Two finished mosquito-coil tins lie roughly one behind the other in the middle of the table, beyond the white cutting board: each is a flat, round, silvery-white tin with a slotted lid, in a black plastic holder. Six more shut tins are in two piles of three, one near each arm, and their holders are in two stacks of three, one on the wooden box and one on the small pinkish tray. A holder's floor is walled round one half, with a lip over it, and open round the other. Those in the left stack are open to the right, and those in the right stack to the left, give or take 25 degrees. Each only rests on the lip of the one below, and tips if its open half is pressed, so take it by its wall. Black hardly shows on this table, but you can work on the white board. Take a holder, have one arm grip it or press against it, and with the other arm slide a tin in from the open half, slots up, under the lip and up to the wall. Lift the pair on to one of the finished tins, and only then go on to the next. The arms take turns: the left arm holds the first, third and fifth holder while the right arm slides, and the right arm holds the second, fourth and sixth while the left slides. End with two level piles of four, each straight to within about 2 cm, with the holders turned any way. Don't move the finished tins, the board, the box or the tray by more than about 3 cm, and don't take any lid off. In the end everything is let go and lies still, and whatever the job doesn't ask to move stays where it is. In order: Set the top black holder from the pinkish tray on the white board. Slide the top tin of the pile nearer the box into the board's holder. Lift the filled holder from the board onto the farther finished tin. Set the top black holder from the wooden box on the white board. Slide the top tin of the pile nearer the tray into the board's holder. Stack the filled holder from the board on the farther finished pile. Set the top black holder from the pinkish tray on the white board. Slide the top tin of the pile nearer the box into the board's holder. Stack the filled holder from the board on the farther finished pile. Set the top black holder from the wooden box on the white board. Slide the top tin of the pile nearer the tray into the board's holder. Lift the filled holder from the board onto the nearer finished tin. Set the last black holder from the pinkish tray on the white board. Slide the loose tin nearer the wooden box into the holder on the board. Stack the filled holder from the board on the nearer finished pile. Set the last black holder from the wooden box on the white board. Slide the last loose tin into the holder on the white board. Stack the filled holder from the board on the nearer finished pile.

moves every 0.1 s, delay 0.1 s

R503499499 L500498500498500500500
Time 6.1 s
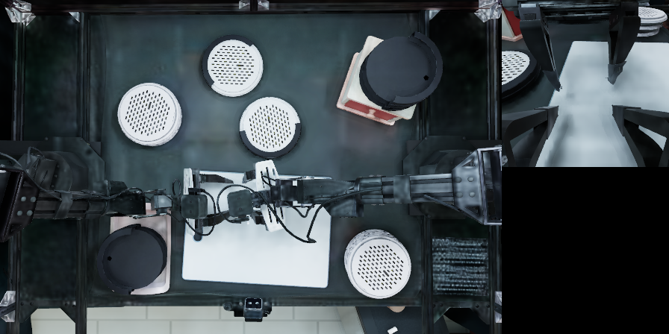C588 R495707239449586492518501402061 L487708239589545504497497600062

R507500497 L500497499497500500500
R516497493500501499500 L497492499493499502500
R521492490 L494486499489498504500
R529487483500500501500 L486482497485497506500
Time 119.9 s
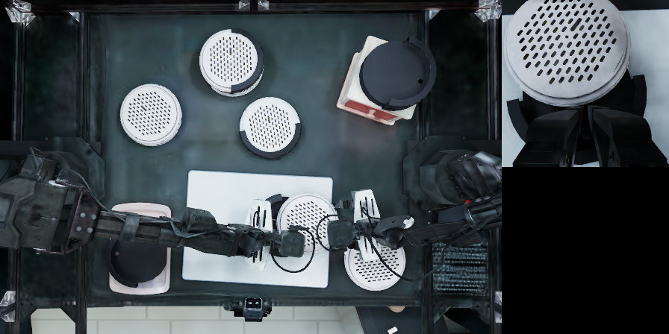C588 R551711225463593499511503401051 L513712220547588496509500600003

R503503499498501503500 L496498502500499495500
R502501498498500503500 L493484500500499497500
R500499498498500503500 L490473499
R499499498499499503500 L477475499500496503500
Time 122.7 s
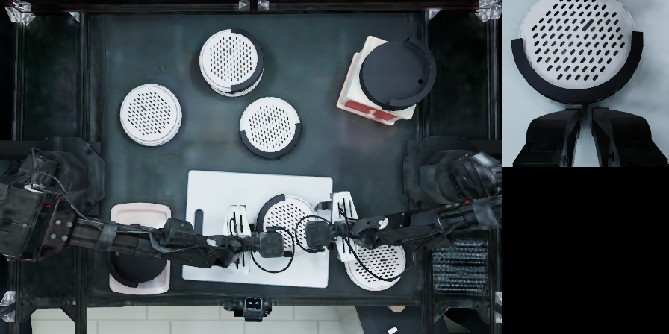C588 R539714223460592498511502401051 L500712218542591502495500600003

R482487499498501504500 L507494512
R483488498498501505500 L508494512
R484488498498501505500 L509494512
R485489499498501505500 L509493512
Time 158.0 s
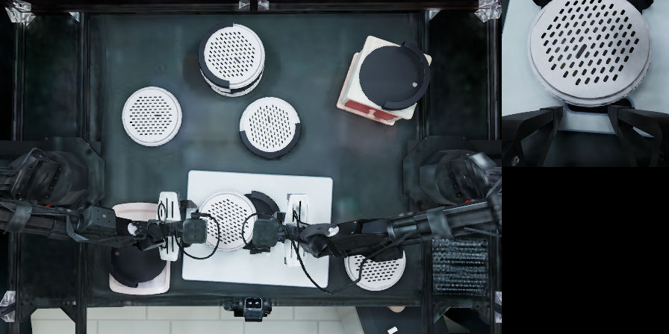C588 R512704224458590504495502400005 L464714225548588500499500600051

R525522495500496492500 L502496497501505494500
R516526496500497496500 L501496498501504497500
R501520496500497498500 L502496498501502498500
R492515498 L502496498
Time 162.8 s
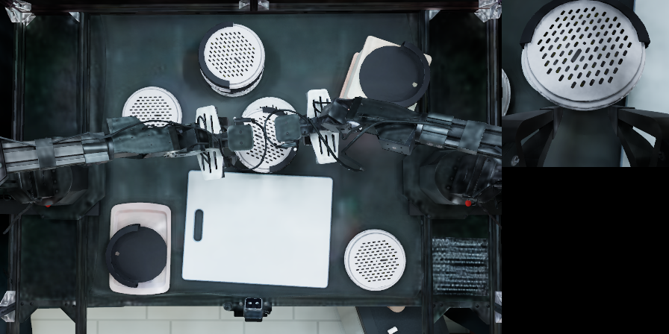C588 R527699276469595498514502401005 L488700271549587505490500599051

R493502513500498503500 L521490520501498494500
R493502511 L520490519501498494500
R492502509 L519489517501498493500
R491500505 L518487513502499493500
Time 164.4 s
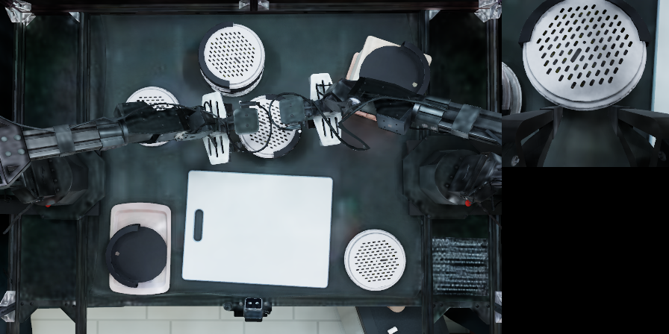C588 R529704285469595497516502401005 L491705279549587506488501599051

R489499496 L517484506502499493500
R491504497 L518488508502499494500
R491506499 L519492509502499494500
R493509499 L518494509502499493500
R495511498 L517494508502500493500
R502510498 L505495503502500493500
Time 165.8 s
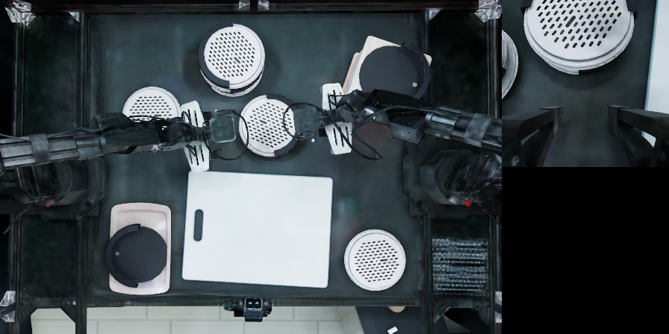C588 R535707280466594497515502401012 L478708275549587508482500598053

R513498469500500500532 L467492479501498503506
R509499476499499500513 L477494486501499502500
R511501476499500500500 L477495485501499502500
R513500473 L473495482500497503500
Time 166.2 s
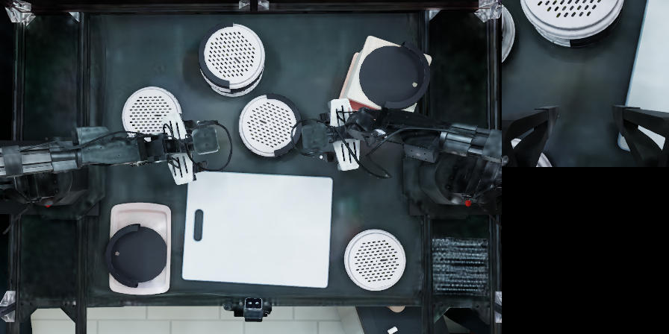C588 R539706272465594498513502401050 L468706268545589510478500598060

R515499466 L468495477500497504500
R511501474 L478495483
R511500475500500500500 L478496483500499503500
R514501473 L474496480499497503500
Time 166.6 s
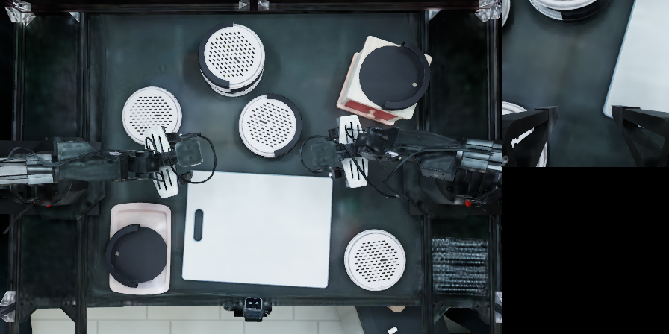C588 R542705263464593498512502401050 L459705262541591511475500597060

R515499467 L470496474499497504500
R512502475 L479497481500498503500
R512502476500499499500 L479498481500498503500
R514501473 L476498478499497504500
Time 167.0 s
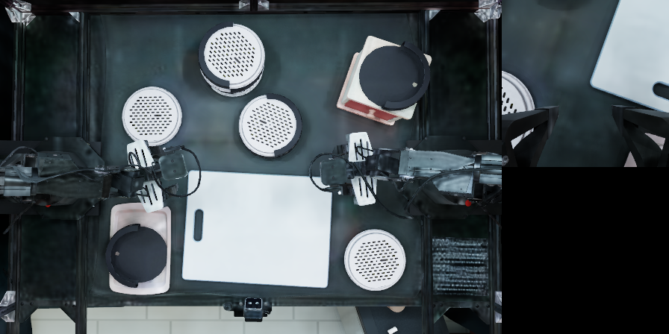C588 R546703254463593498510502401050 L450704254536593511470500595060

R515500467500500499500 L472497472499498504500
R512501476 L479498480500499503500
R513502477 L480498480500498503500
R514501474501500499500 L478498476500497504500
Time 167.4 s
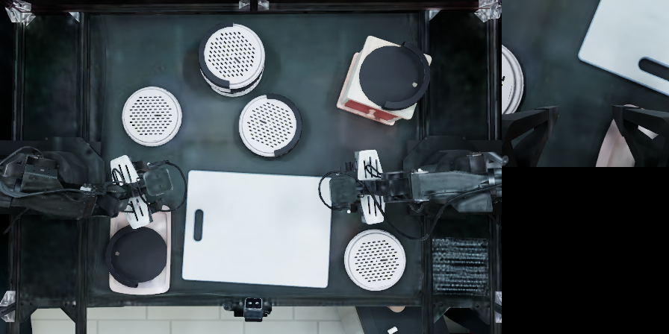C588 R550702245462592498508501400050 L442703245532594511467501594060

R516502468 L474498470499497505500
R513502477502498499500 L481499478500499504500
R513503479502498498500 L482499479500498504500
R513502477501500498500 L479500475499496505500
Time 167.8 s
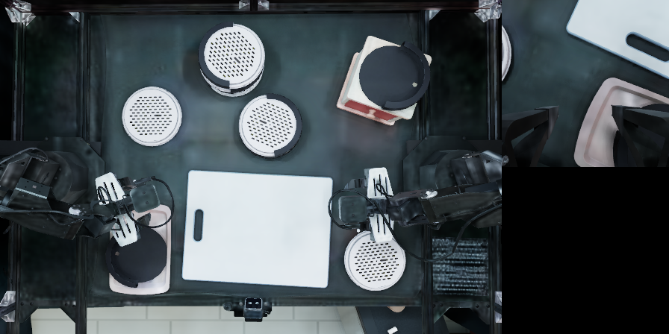C588 R554701236461592498506501400050 L434702236528596510463501593060

R515502473 L478499469499497504500
R512502480 L486498475
R509501484502499499500 L491498479499499502500
R507501487 L494497480499498502500
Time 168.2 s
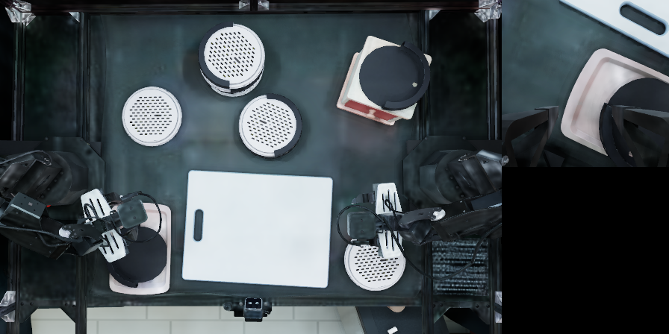C588 R558701228462592498505500400050 L426702228523597510460500592060

R506502487 L493498481499498502500
R504501488 L495498482
R502500490 L497498485499499501500
R501500492 L499498489
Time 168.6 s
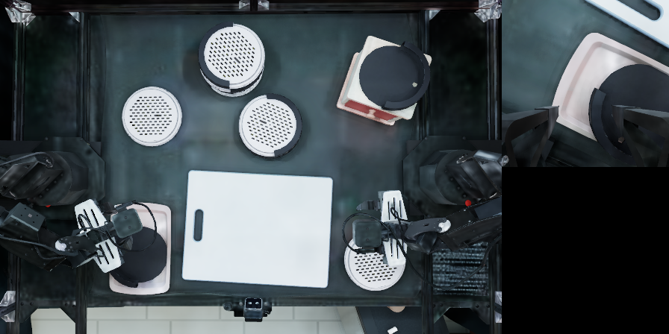C588 R560700224462592498505500400050 L423702222520598509458500591060

R501502494 L501500491
R501502495 L501502491500499500500
R501501494 L501502490
R501501493 L500503490500499500500
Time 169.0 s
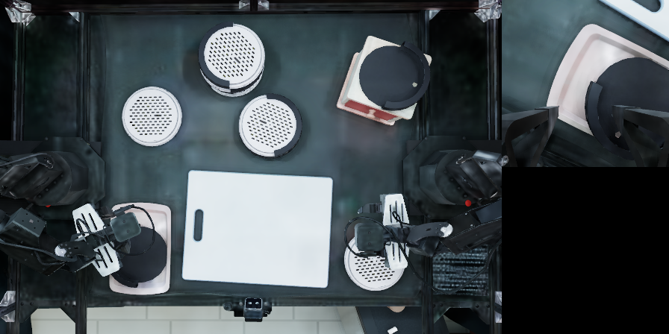C588 R561700223462592498505500400050 L421703220519598509457500590060

R500501494501500500500 L501502491
R499501495 L503500494
R499502497 L504499495
R499502498 L504498496
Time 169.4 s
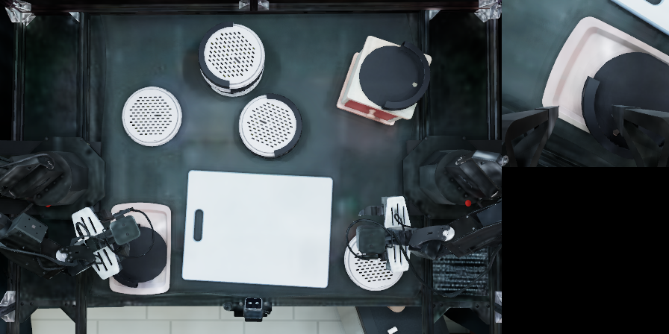C588 R561700221461592498504500400050 L420705219518598509456499590060

R499502498 L504498496
R499502498 L504498496
R499501498 L504499498
L502499499
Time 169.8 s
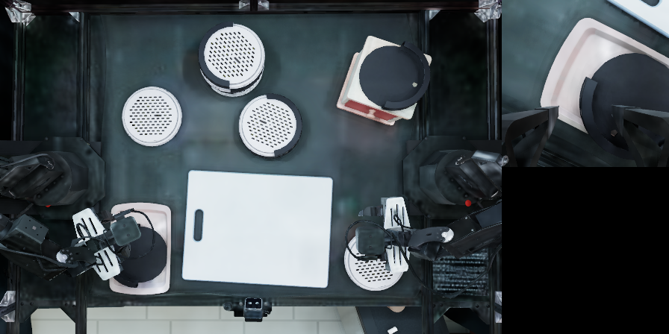C588 R561700221461592499504501400050 L421704218518598509456500590060

hold
hold
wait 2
L500506500
L500513500
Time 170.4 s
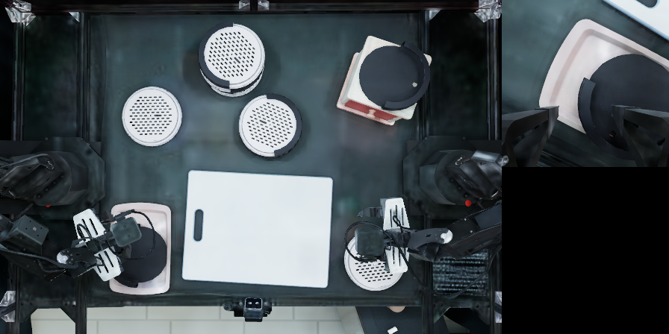C588 R561700221462592499505501400050 L422704218519598509456500590060

L499517501
L497520503
L496515504
L496509505
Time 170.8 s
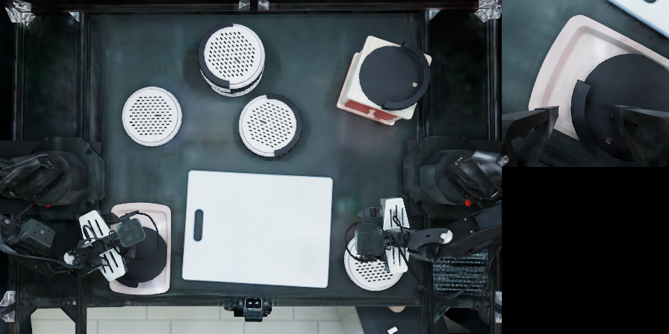C588 R561700221462592499505501400050 L423709216520598508456501590060

L496504505501500501460
L495504505501500501460
L495503505501500501460
L496503505501500501472
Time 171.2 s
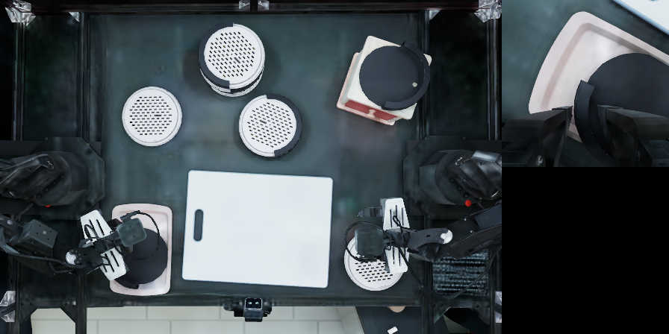C588 R561700221462592499505501400050 L423710217519598508456501590023

L497502504500500501483
L497502503500500501483
L498501502500500501483
R502500497 L499496501
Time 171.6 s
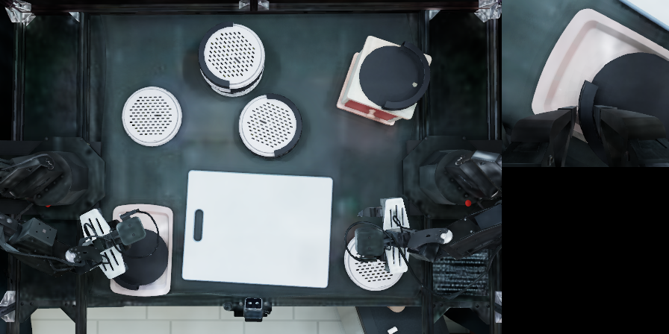C588 R561700221462592499505501400050 L422710217519598508456501590018

R503501494 L501491501
R508504486 L508479502
R512505481 L517469501
R518506475501500501500 L531470502
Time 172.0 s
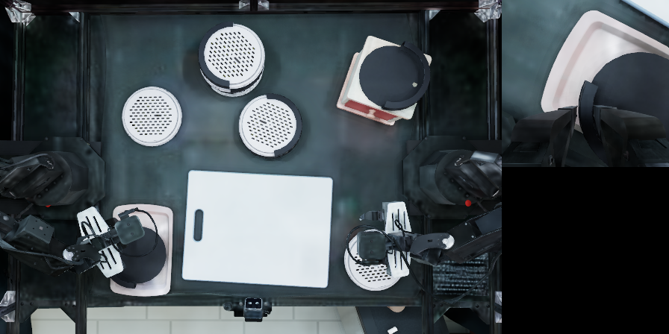C588 R563701218462592499504501400050 L422707219517598510457499590017

R522506472 L540475503498498498490
R519505477 L535482502498497498490
R520505482501500501500 L537488502499498498490
R523506483 L541493503
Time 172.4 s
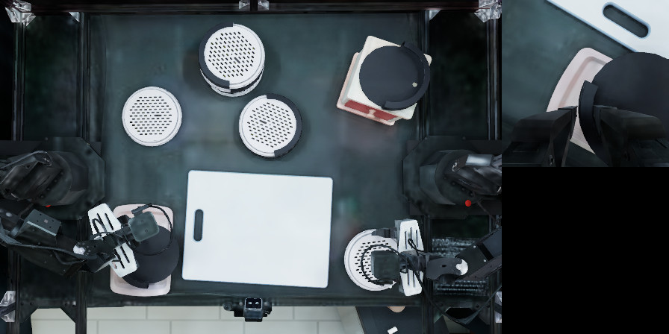C588 R570703209461592500503501400050 L432700221517598510456499590017

R527507481501501501500 L546495505
R529506483 L548495505498498498490
R530506487 L549494504498498498490
R530506490501500501500 L549494505498499498490
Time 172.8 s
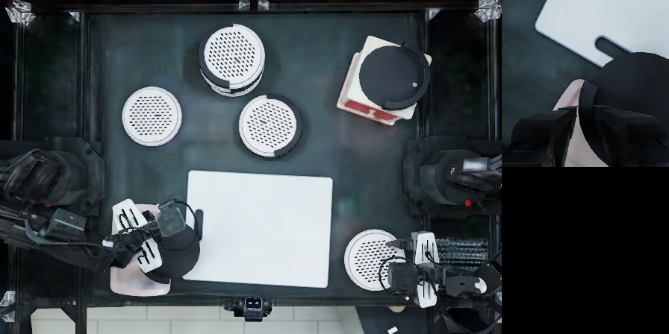C588 R580706202461592500501501400050 L445700224516598510456498590017

R527505493 L549494506498499497490
R525505496501501501500 L549494506499499497490
R522505498 L549494506499499497490
R518504499 L549494506499499497490
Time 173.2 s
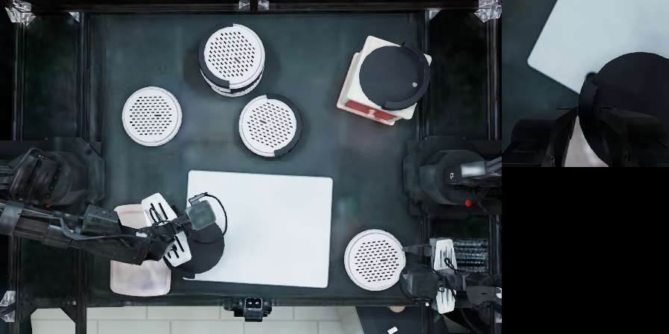C588 R589707199460592501500501400050 L459700227516598510455498589017

R514503500 L550493507499499497490
R511502501 L549493508499499497490
R507501502 L549491508499499497490
R504501502 L550491508499499497490
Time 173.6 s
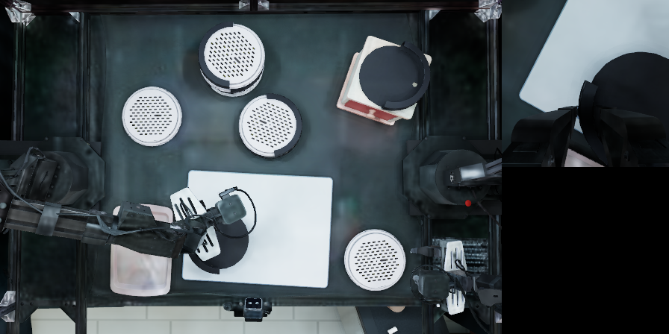C588 R594708198460592501501501400050 L474701230515598510455498589017

R501501502 L550491508499499497490
R500501502 L549492507499499496490
R500501502 L550493508499499496490
R500500502 L547493508499499496490
